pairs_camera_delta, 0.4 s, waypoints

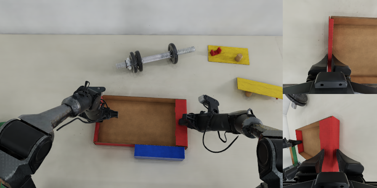R 169 110 902, -59 12 80, 78 32 53, 37. L -168 97 926, -2 39 92, 100 6 0, 8. Camera 909, 1 -42 -91

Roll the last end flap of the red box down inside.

R: position x=-2 y=+2 z=+8 rotation rx=-2.9 ry=+14.6 rz=-8.3 grip=-3 | L: position x=+5 y=-3 z=+2 rotation rx=+1.0 ry=+0.7 rz=-0.7 grip=-8
